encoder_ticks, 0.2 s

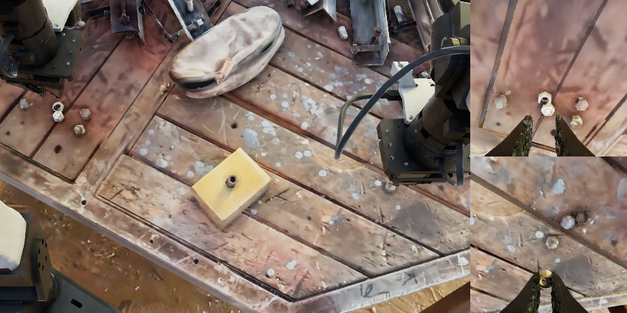R joints 23 118 91 -64 0 -11, 354 -79 62, -2 -1 -100, 55 -84 -1, 12. L joints 31 93 56 -53 -1 6, 224 367 50, -1 0 -100, 42 -91 0, 21. Camera 1 3 696, 38 16 -91, 51 -86 7
2304,3391,3084,1322,2048,1924,12,2400,3107,2681,1447,2042,2114,21

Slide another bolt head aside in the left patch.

2379,3357,3120,1253,2048,1941,6,2400,3107,2681,1447,2042,2114,21
